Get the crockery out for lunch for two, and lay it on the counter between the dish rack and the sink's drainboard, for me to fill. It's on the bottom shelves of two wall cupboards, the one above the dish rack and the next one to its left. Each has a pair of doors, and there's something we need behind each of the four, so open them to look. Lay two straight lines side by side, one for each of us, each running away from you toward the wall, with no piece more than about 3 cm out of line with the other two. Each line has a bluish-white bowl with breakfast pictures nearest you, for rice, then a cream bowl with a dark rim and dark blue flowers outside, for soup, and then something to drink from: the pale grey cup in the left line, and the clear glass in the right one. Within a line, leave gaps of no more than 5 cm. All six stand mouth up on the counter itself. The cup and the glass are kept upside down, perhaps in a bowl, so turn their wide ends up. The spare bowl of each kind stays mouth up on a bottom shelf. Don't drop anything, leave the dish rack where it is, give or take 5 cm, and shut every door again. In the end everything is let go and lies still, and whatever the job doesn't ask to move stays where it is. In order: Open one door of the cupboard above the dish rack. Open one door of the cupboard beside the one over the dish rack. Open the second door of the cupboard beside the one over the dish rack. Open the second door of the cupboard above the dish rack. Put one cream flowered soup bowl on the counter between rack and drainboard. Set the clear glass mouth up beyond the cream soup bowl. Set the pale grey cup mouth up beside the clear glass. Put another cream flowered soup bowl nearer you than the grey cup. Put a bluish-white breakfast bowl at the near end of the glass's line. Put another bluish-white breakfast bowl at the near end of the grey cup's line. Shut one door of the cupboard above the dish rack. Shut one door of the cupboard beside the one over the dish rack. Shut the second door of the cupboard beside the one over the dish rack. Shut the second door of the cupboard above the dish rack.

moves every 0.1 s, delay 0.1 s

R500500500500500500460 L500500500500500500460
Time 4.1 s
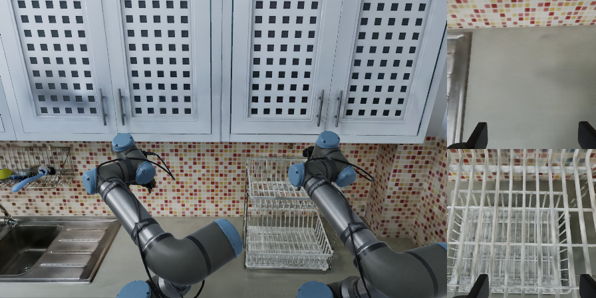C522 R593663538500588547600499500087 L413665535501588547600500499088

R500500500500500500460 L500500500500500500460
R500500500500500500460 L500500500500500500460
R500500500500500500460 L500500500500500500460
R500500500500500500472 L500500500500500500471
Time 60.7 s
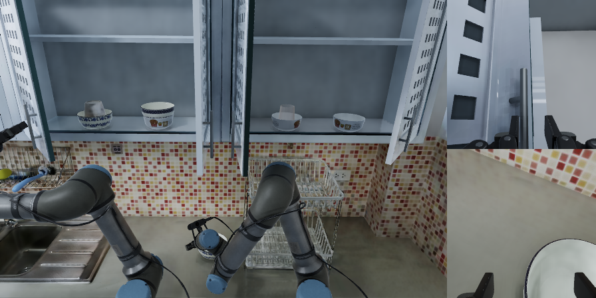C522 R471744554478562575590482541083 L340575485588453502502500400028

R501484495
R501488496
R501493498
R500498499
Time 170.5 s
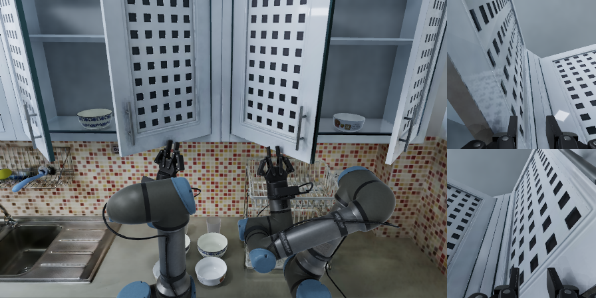C522 R546600506490411544598500522031 L454601521520407530583500445031

R510500508498505500500 L492500506498497501500
R510500510497505499500 L492500506497497501500
R513499512496506499500 L490500508497497502500
R512499512496506500500 L490500508497497502500
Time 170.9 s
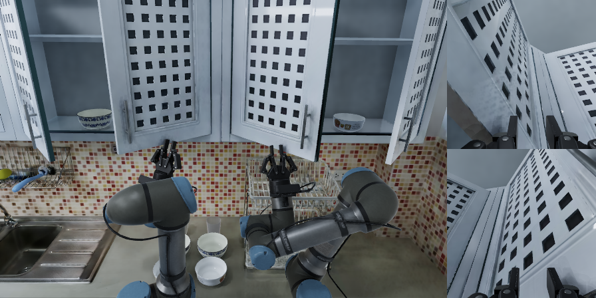C522 R550600510493412547599500515030 L450601523521408534585500448031

R512500512496506500500 L491500508497497502500
R511500512496506500500 L491500508497497502500
R511500512495505500500 L491500508496498502500
R511499512495505500500 L491500509496498502500
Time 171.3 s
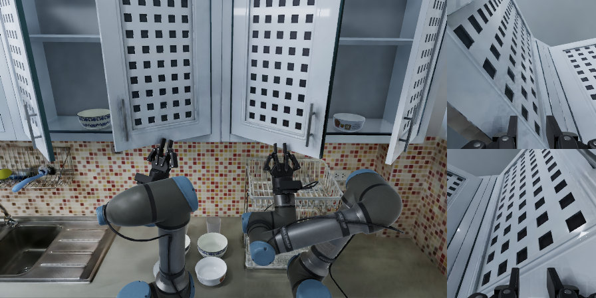C522 R554600514496415552600500508031 L447601526522410538587500451031

R511500513494504500500 L491500509496497502500
R510500514495504500500 L492500509496497502500
R510500514494504500500 L492500509496498502500
R510500513495504500500 L492500509496498502500
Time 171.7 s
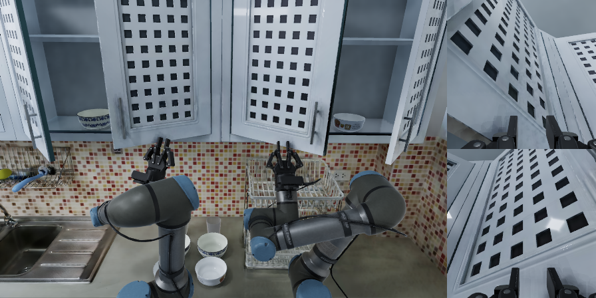C522 R557600519499419558600500502031 L443601529522413543589500454031

R509500513494504500500 L492500509496498502500
R508500514494504500500 L493499510496498503500
R508500515493503500500 L493499510496499503500
R508500515493503500500 L492499510496499503500
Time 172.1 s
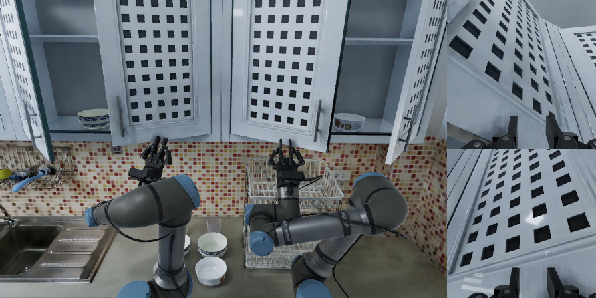C522 R560600524502423564600500497031 L440601533524416548590500456031

R509500515493503501500 L493500510495498502500
R508499514494504501500 L493500510495498502500
R506500514493503501500 L494500510495499502500
R505500515493502500500 L494500510496499503500
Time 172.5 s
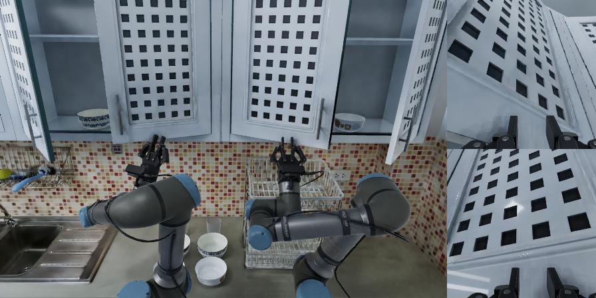C522 R563600529505429570600500493031 L438601536525420554591500458031

R506500516493501501500 L495499510495499503500
R507500516493501501500 L495499510495499503500
R506500516493501501500 L494500510495499502500
R505500515493501501500 L495500510495499502500
